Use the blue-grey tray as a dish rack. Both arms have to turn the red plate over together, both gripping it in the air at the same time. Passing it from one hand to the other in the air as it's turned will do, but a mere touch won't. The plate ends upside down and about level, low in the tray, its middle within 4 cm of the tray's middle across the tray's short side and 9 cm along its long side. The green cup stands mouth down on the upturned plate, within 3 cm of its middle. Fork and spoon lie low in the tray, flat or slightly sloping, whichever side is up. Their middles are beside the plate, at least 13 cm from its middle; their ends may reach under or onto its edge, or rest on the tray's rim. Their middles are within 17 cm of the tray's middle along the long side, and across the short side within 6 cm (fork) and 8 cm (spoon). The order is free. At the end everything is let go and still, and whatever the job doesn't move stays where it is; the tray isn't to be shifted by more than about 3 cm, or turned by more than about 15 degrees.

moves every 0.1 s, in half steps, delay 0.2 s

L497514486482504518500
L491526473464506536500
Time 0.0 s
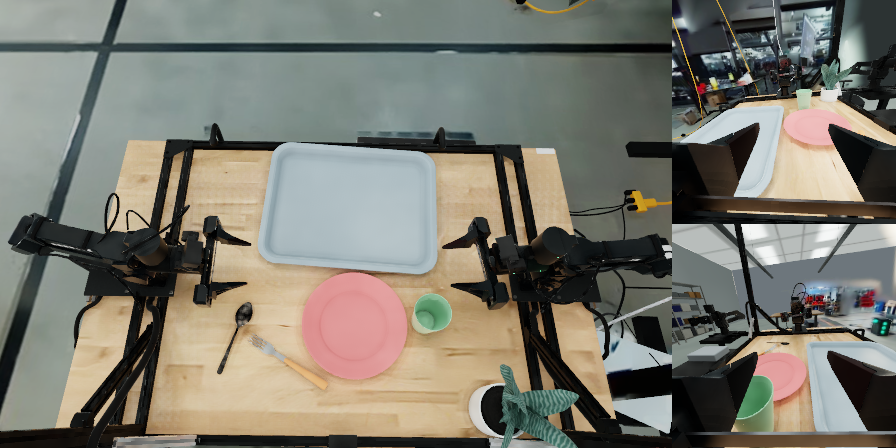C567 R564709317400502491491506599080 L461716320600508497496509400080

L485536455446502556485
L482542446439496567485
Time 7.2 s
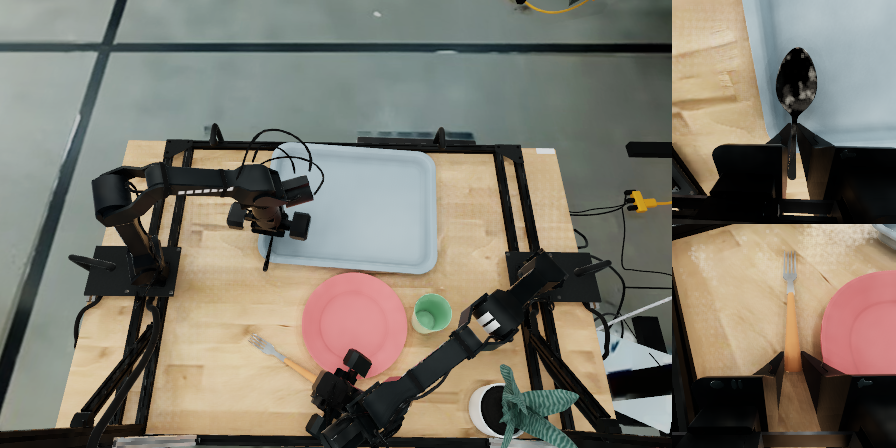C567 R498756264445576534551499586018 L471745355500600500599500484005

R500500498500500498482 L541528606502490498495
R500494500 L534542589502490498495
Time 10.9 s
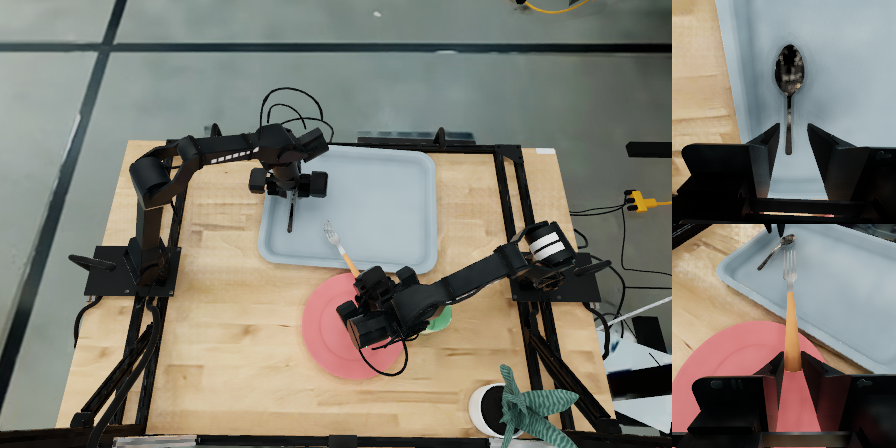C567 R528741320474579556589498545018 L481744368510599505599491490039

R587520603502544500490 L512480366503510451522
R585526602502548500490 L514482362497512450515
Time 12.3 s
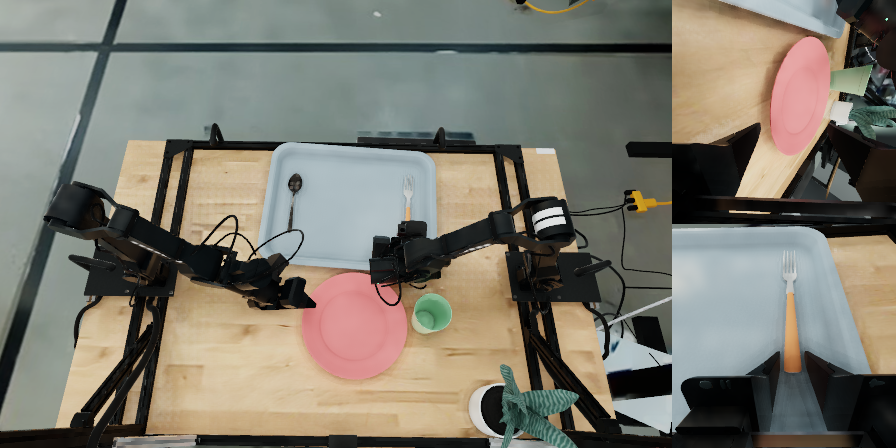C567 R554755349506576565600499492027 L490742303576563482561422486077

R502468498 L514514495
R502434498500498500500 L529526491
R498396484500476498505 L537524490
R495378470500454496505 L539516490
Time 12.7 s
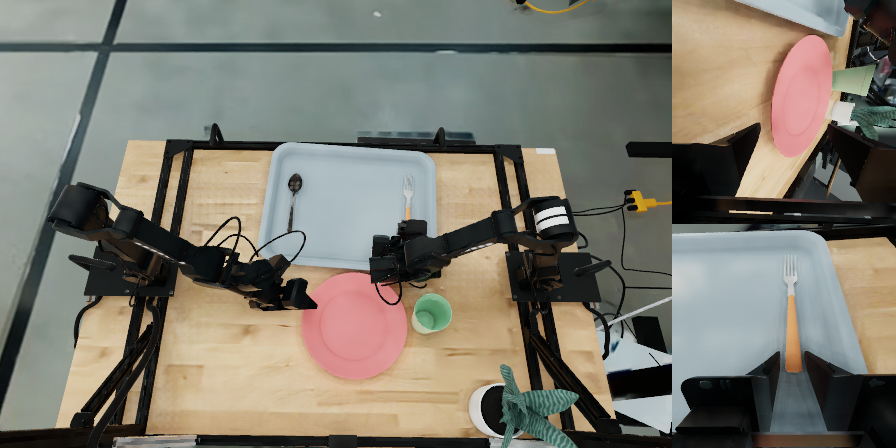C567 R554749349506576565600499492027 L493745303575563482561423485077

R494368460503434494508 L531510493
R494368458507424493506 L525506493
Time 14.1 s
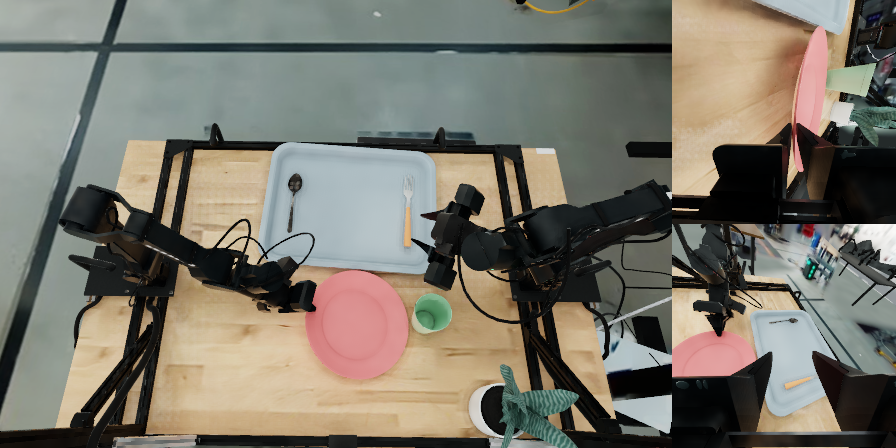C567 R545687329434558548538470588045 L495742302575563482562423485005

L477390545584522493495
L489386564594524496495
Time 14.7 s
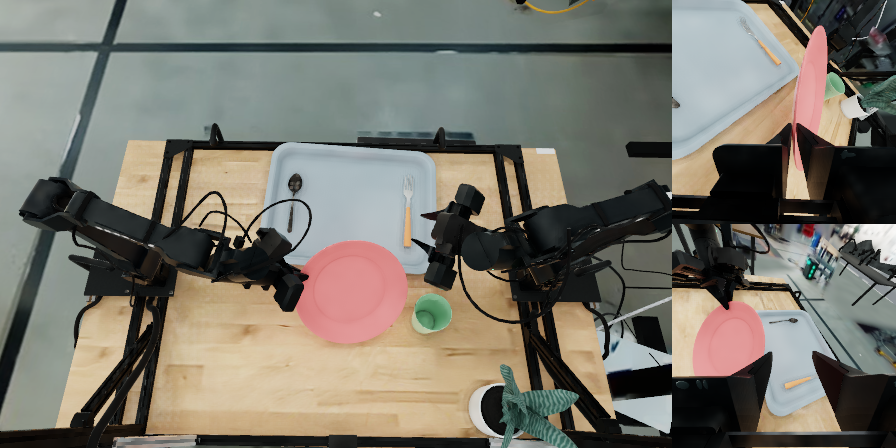C567 R545687329434558548538470588045 L493712319576562517547465419005

L521420580583520525495
L513430565567516525495
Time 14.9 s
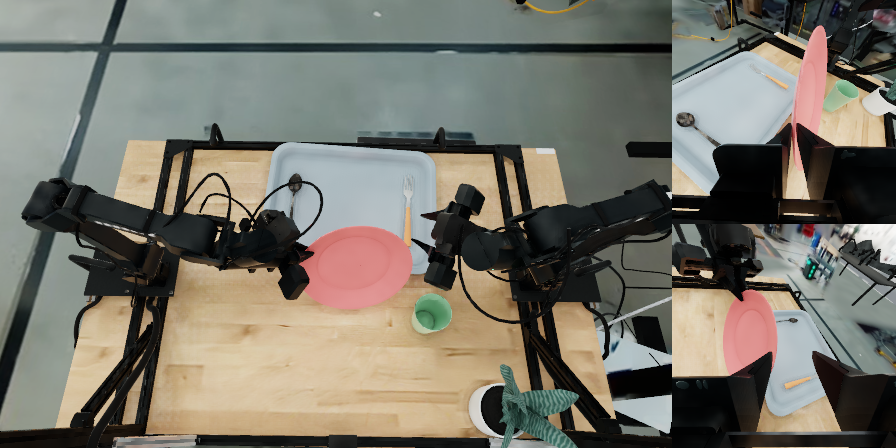C567 R545687329434558548538470588045 L496703328573561531541498409005

L505462532536508514495
L501486512510502503495
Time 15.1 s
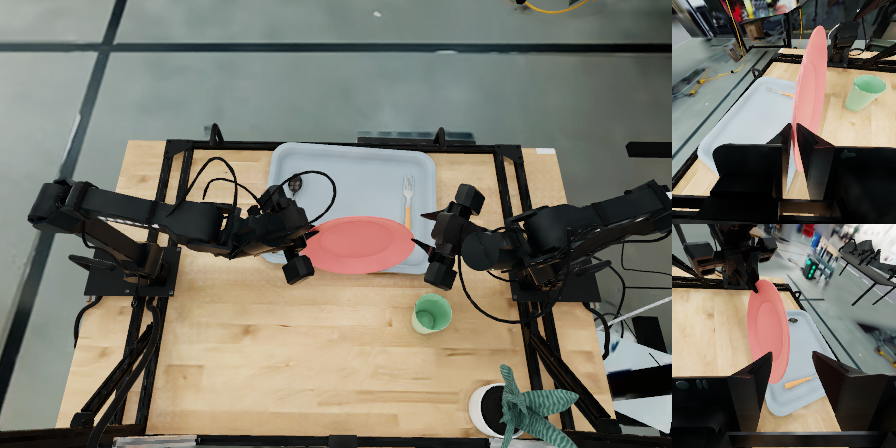C567 R545687329434558548538470588045 L498696335570558541534523409005

hold
hold
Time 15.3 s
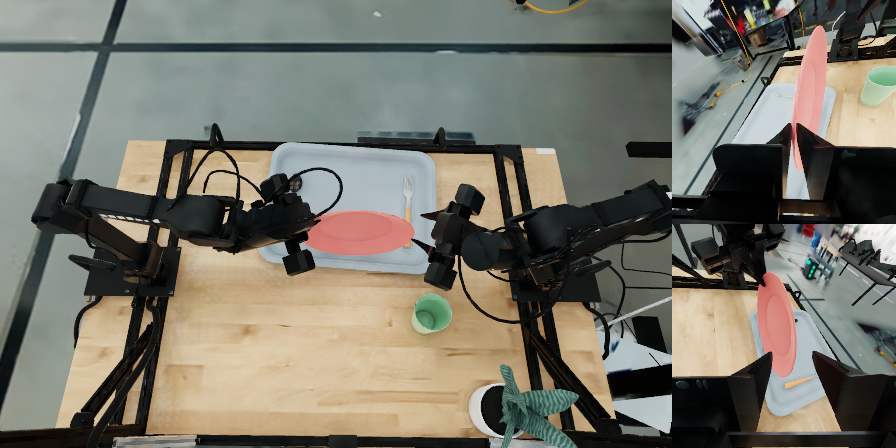C567 R545687329434558548538470588045 L498695337569558543532529410005

hold
hold
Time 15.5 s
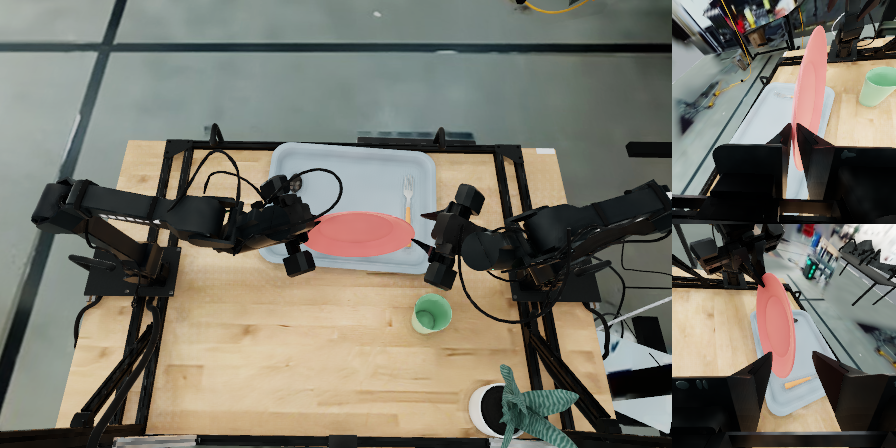C567 R545687329434558548537470588045 L498695337570558543532529410005

R484512518498498496500
R468526536497498492500
R462530538497498492486
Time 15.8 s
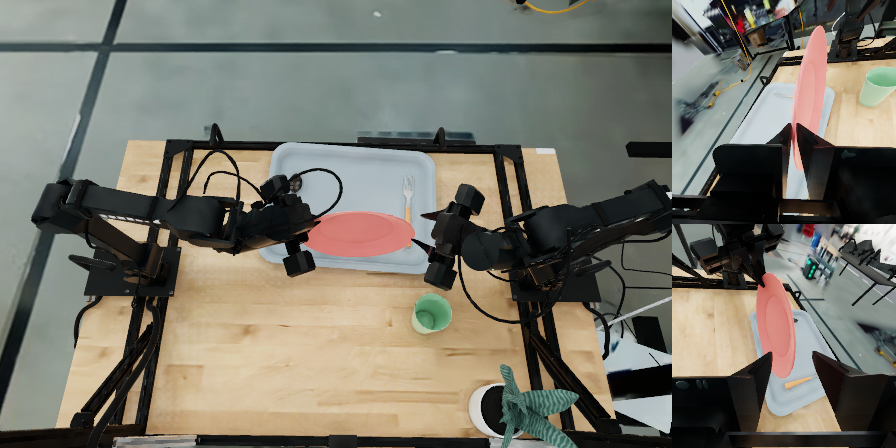C567 R545688330434558548538471588045 L498695337570557543532529410005

R463532530498498496486
R474524521500500498475
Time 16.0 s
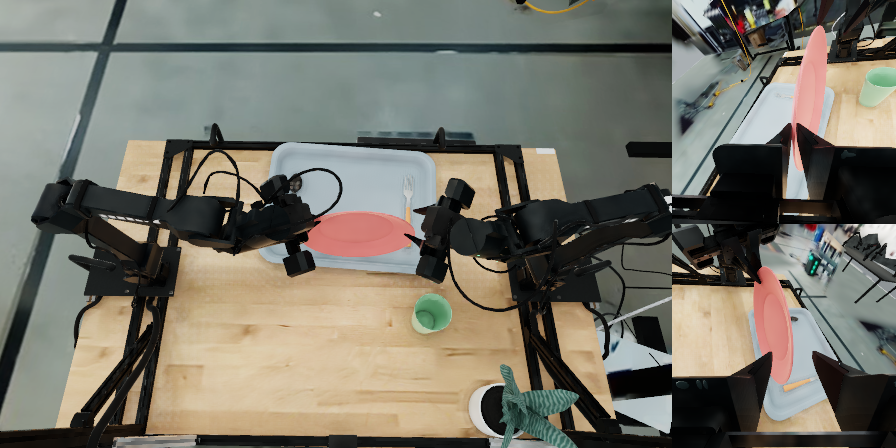C567 R541691334436561546536470589041 L498695337570557543532529410005

R483518512500500500483
R492508505500500500474
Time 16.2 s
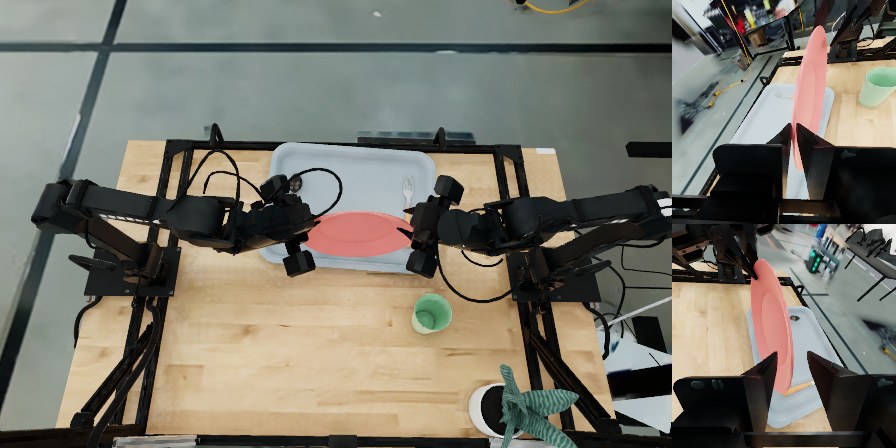C567 R538694337436562546535471589026 L498695337570557543532529410005

R496502502500500500482
R498500502500500500493
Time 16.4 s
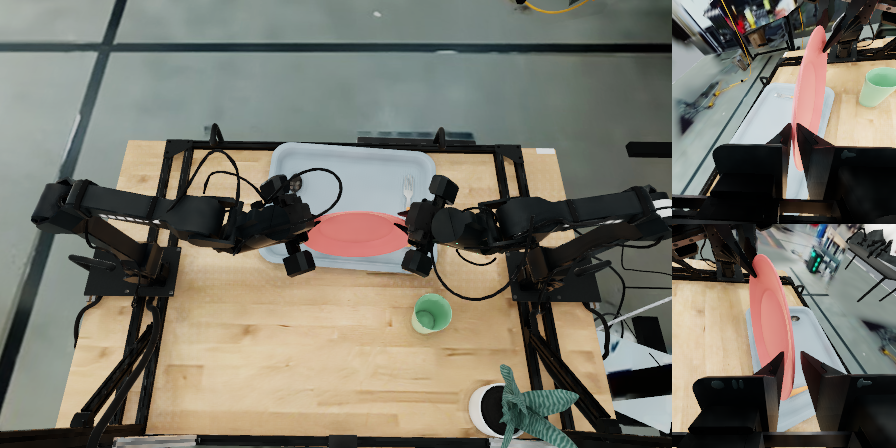C567 R537695337436562545535471589007 L498695337570557543532529410005

hold
hold
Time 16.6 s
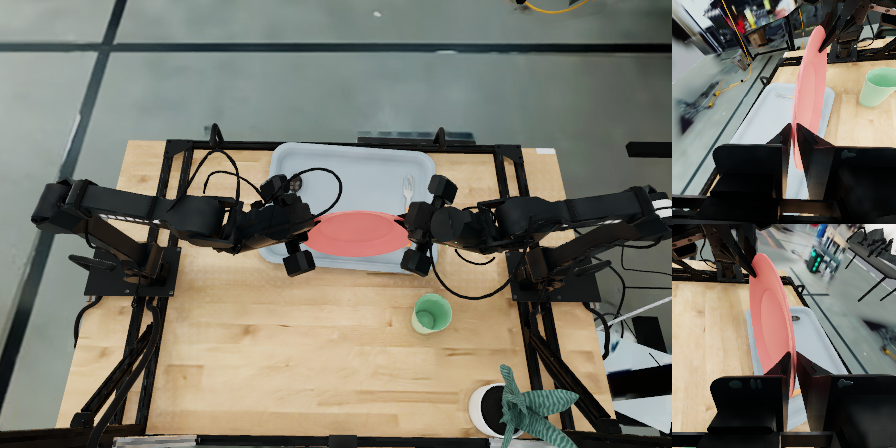C567 R537695337436562545535471589004 L498694337570557543532529410005

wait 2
R498500500510500499497 L500498500510500501495
R500500500520502500497 L500500500520500502495
R500500500532502501497 L500500500530500501495
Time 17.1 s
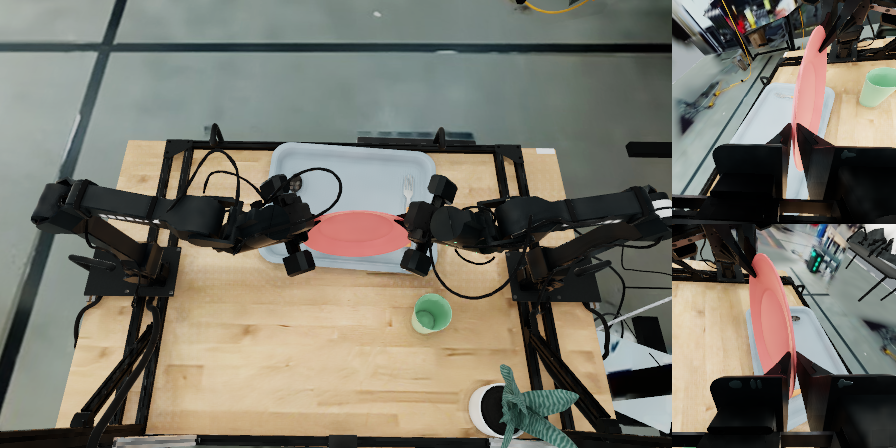C567 R537695337436561546535470589004 L498694337569557544532530410005

R500500502538502500497 L500500502538498500495
R502498502538502500497 L500500502538498500519
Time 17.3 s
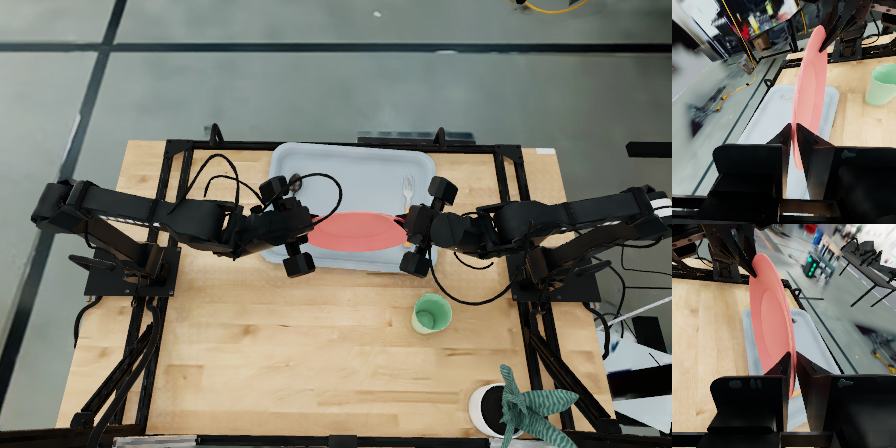C567 R537695337436556553536461585004 L498694337569552550532539414005

R502498502534502500497 L498498500536500500519
R500500502530502501497 L491494491530500501534
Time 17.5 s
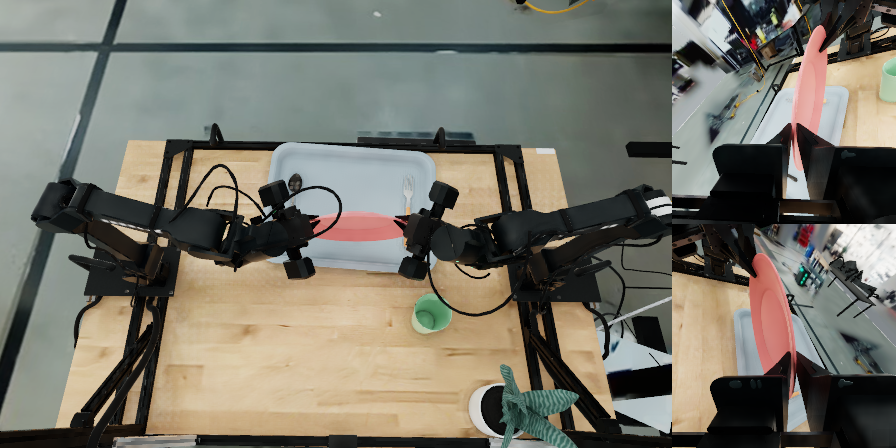C567 R537695337436548560535449578004 L498694337570544557532551420007

R500496502526500501497 L480494486526498503522
R491510525525492489497 L473496457510502501516
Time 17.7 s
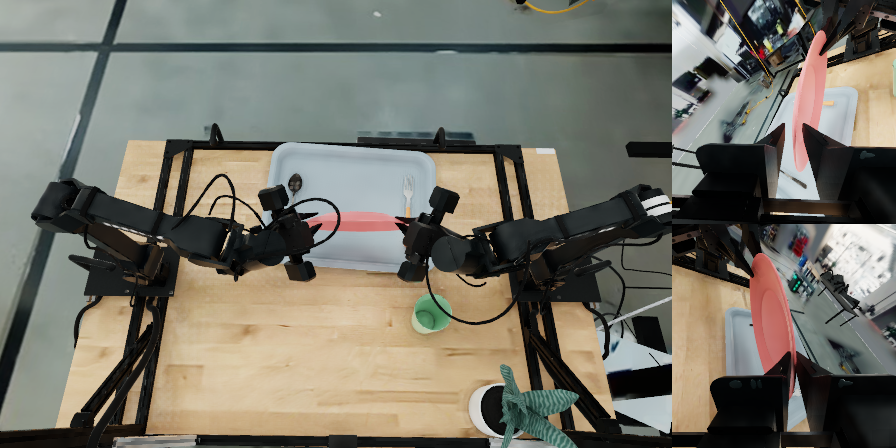C567 R537695337436541565535441572003 L498693337570538561532560427028

R483524548526486479497 L467498433496504496507
R470538578539480470497 L514534426476514484517
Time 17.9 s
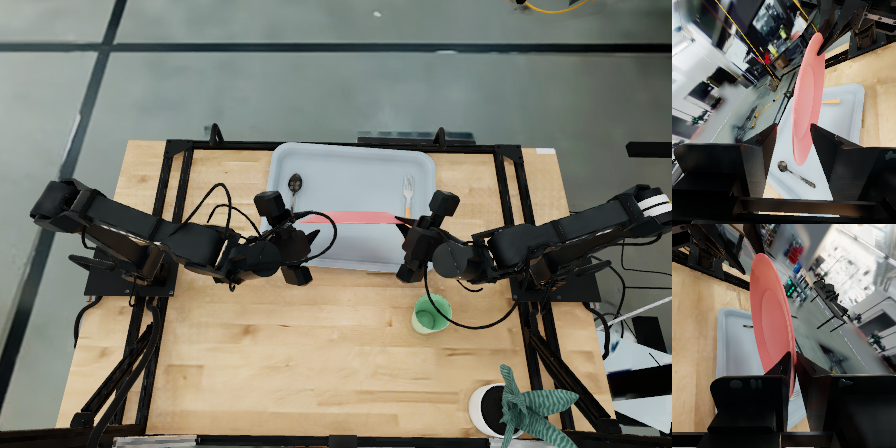C567 R536696339436537567533434568003 L495692333570534563531564430040

R460544597549474465497 L567570433461524474515
R457550605560472461497 L594588440459530470518
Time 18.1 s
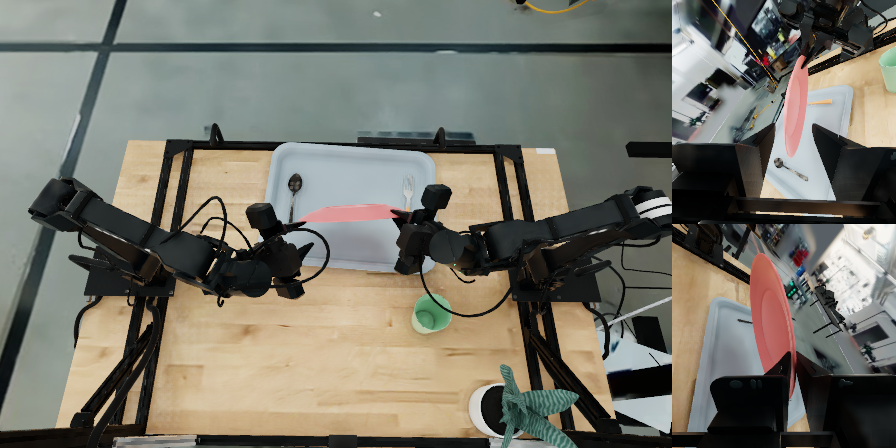C567 R534700346435536567521424562003 L494694326573535559533557425047

R460556599566470461497 L596588440461532470512
R473556567561476467497 L595586446464532468516
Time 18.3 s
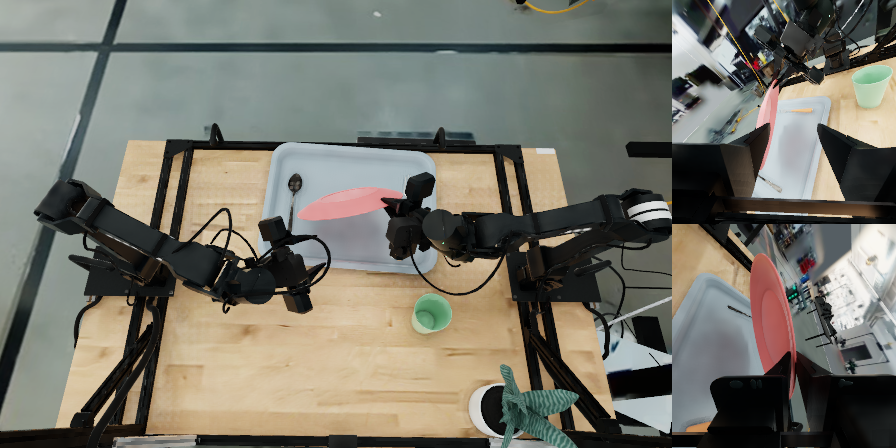C567 R529706357433533566503412547003 L504703319583535544529542414058

R482550540552482474497 L595588448466534467511
R491528513529492487497 L595588450471534469513
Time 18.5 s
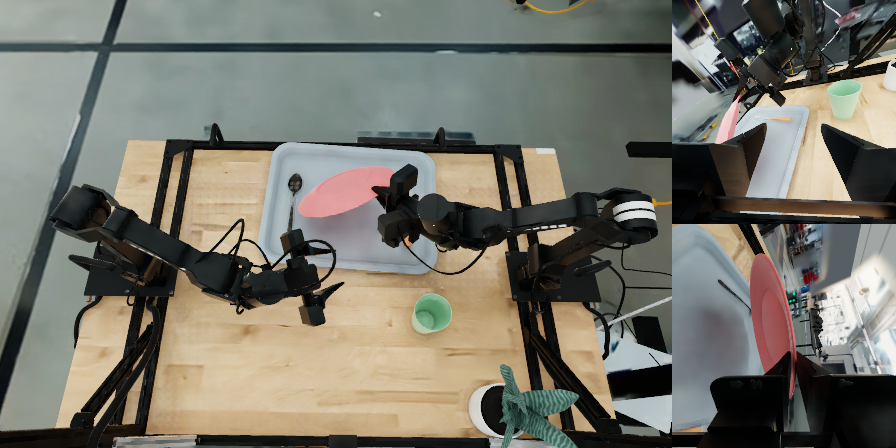C567 R526712365430527566487404526003 L514712314590530531523527406066

R496506504510498497497 L595586452475534468508
R500496500 L594590456479532472506
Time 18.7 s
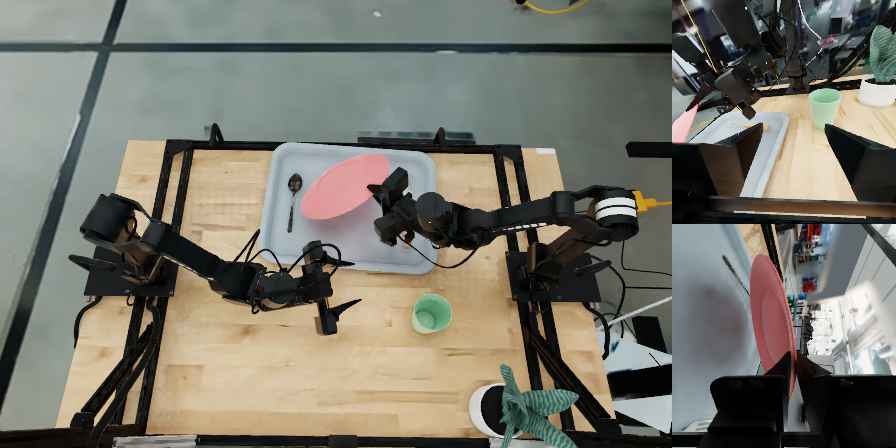C567 R525716367429524566480403513003 L523721309596522517514514402073

L592590458483530474500
L577580468490522481500
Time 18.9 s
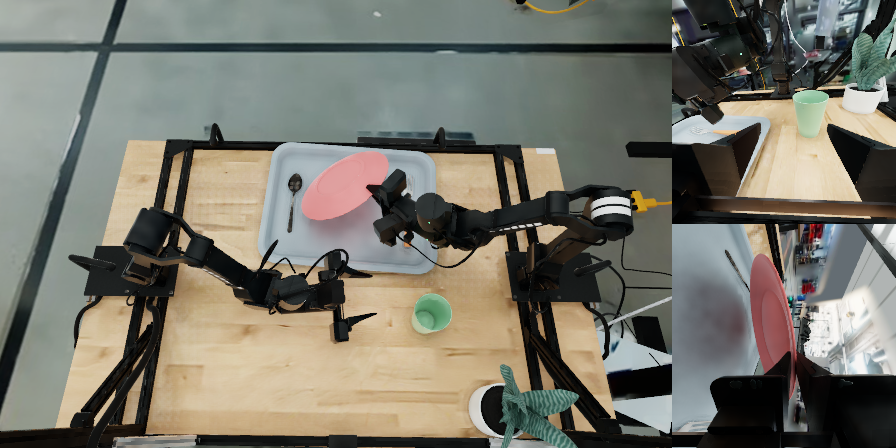C567 R525716367429524566481403514003 L533730304599513505504505400077

L562570477495512488500
L533538488497504494500
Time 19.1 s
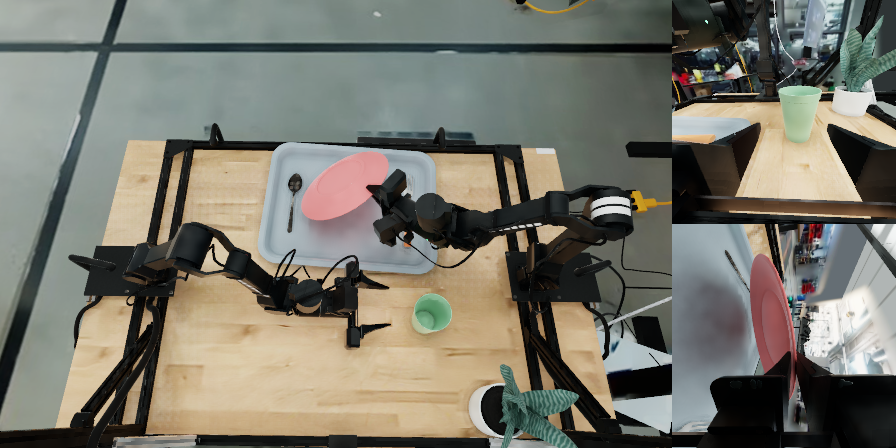C567 R525716367429523566481403514003 L541739301600506496496501400077

L512514495
hold
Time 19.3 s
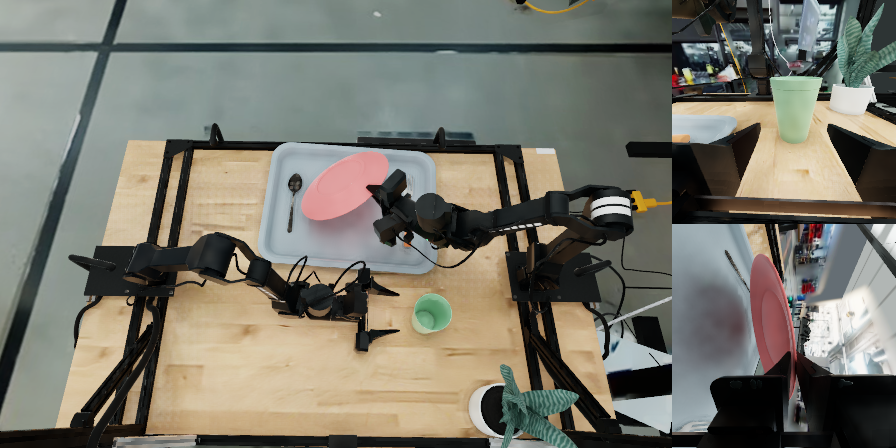C567 R525716367429523566481403514003 L545744300600504494494500400077

hold
hold
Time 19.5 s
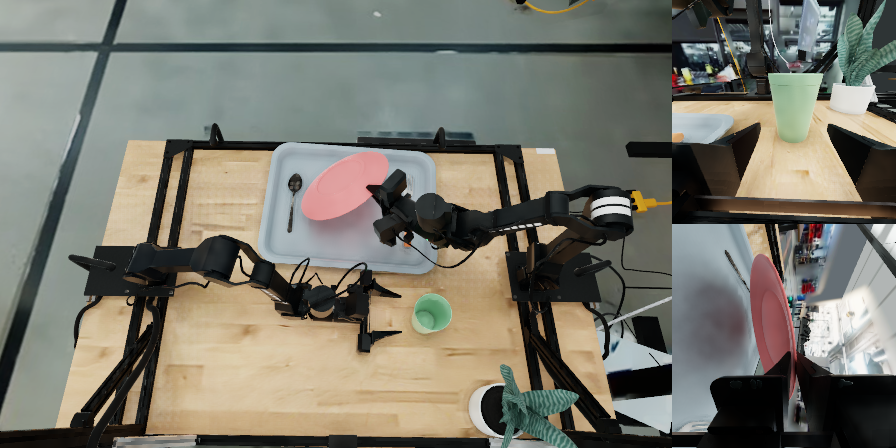C567 R525716367429523566481403514003 L545744300600503494494500400077

L500504502
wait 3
R498512502498502500497
R496524502498504502497
R507538491491498493514
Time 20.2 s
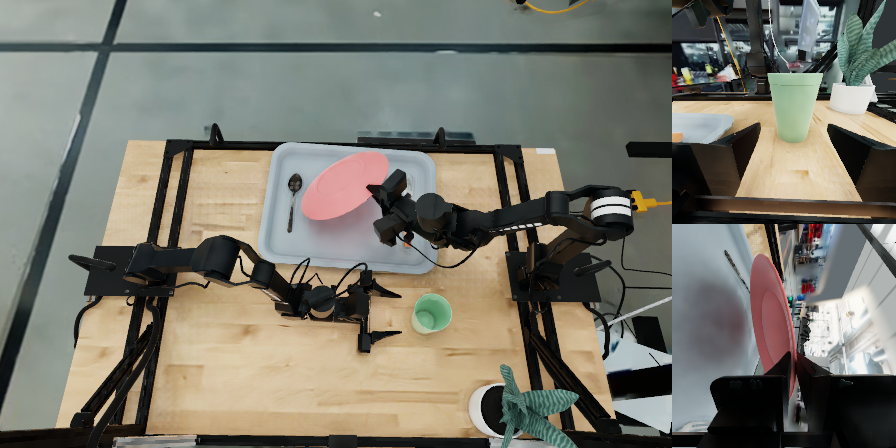C567 R525716367429523566482403514003 L545744300600503494494500400077

R518544480484490484513
R524554477477492474527
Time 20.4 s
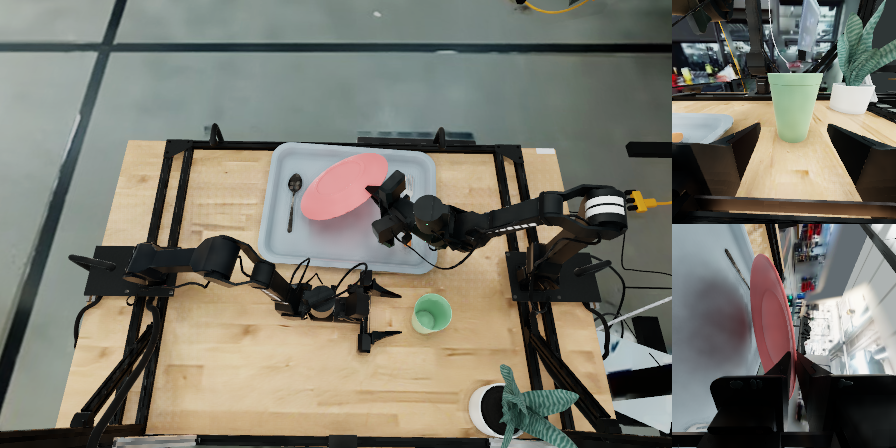C567 R526719367430525567481403516005 L545744300600503494494500400077

R524564477475496470519
R520570484475500468528
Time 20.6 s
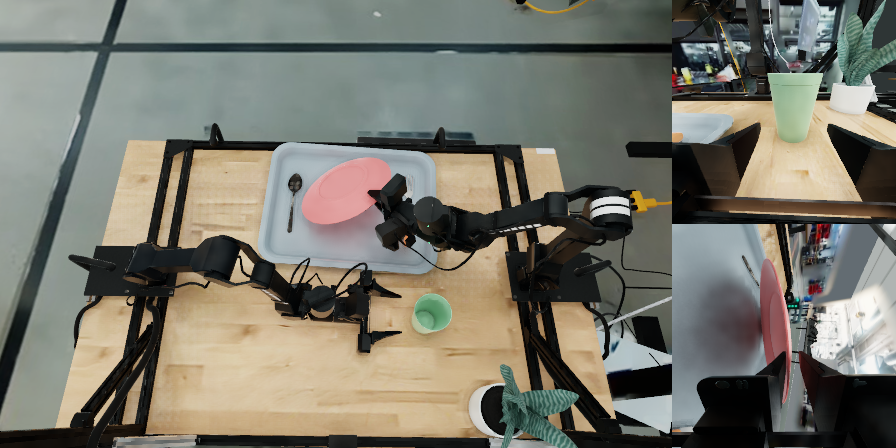C567 R528724364429536561473407523021 L545744300600503494494500400077

R515572486473500469519
R507570491473500469528
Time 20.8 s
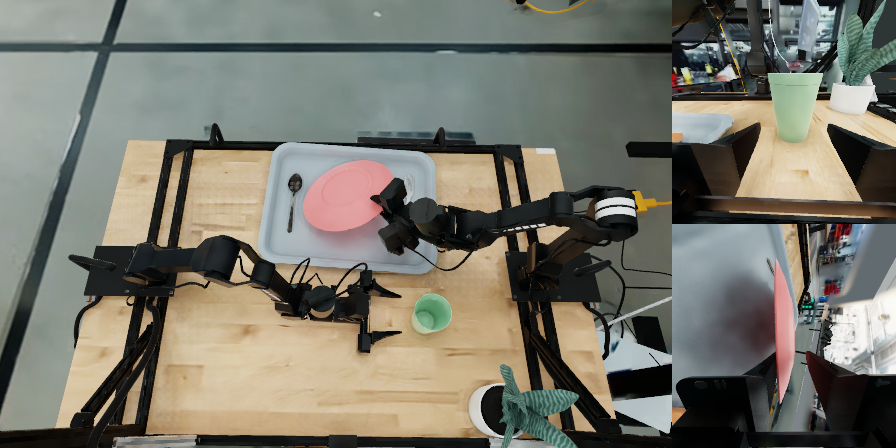C567 R531731362434548558463412531039 L545744300600503494494500400077

R504566498475500468519
R498558502477498472523
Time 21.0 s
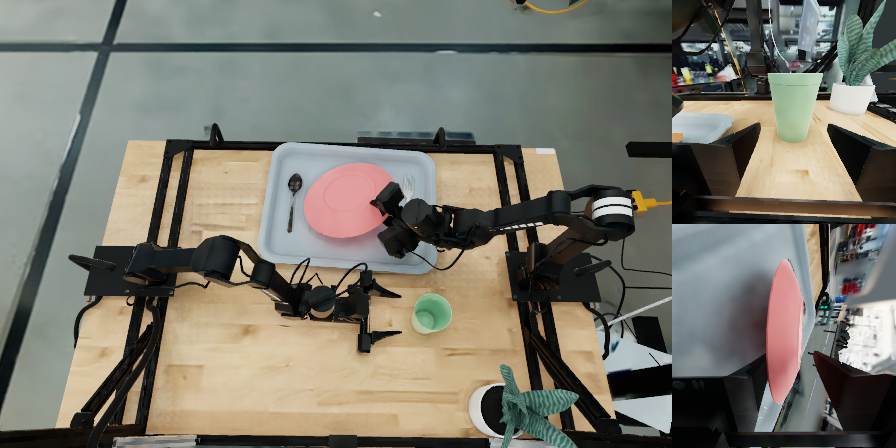C567 R532738361440560553454420540056 L545744300600503494494500400077

R494550503479498476514
R500538500484500480508
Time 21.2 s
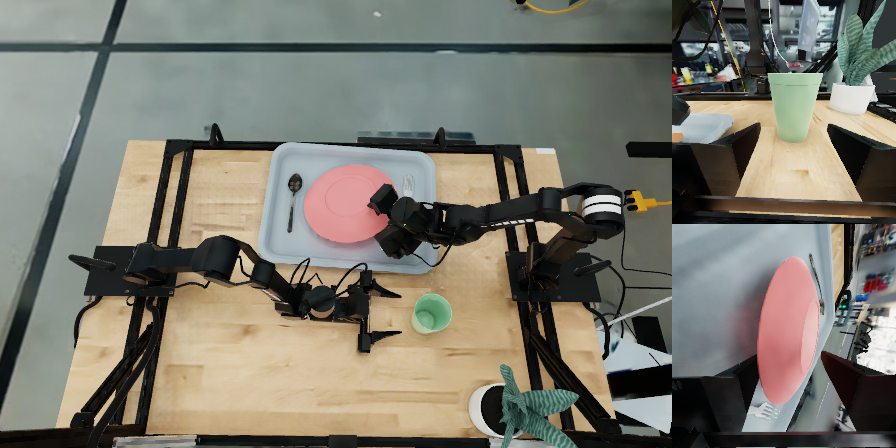C567 R532743361447570547447429546071 L545744300600503494494500400077

R506526497486500483500
R511516491488500485500
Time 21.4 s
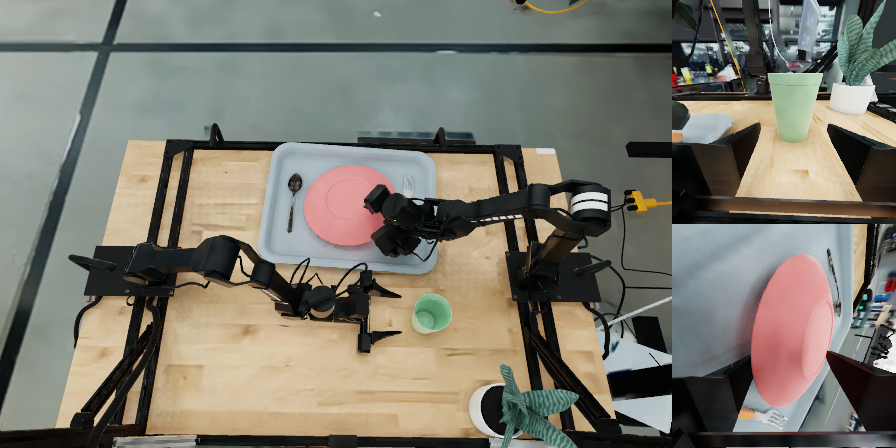C567 R532747361452576543442436550079 L545744300600503494494500400077

R513510487489500487500
R517504486491500489500
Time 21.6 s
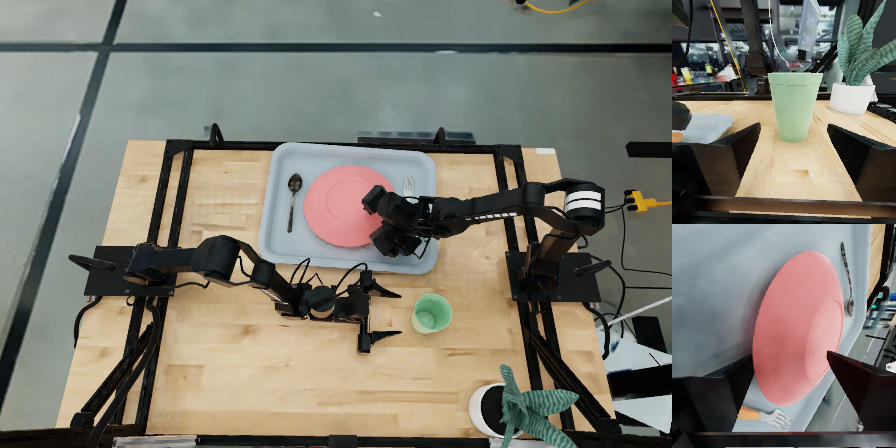C567 R533749361456581539439441552079 L545744300600503494494500400077

R517502486491498491500
R509500491496498496500
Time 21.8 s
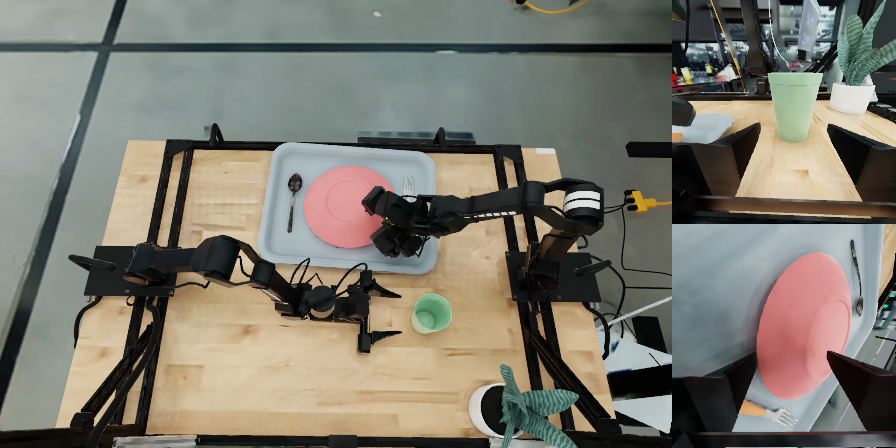C567 R534749359459583537437445554079 L545744300600503494494500400077

R504500498
hold
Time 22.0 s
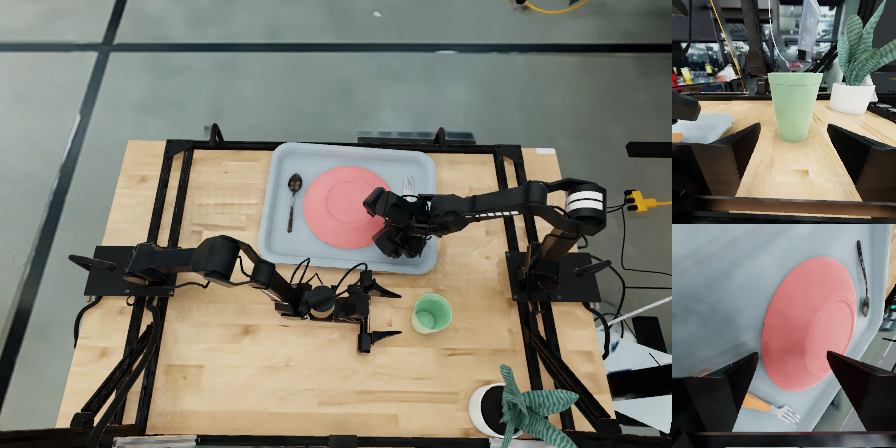C567 R535749358460585535435447555079 L545744300600503494494500400077

hold
hold
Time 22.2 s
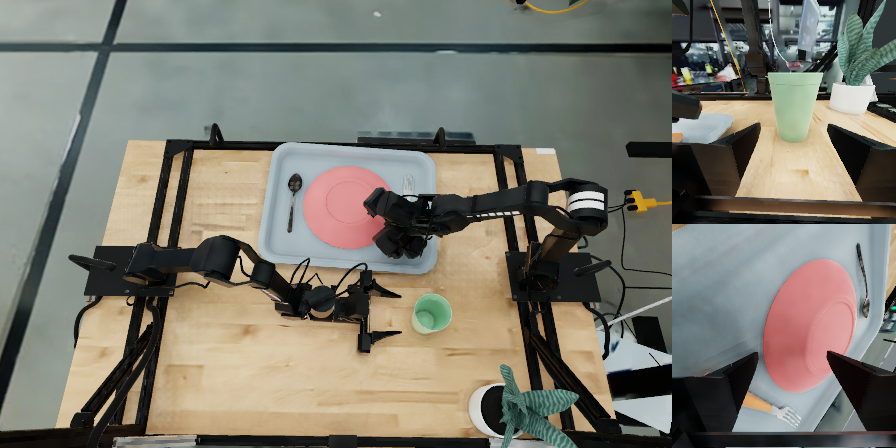C567 R535749358460585535436447555079 L545744300600503494494500400077

R502504498
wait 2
R511476493 L522506496
R521452486 L547512491500502502500
R530426475500498498500 L566512493
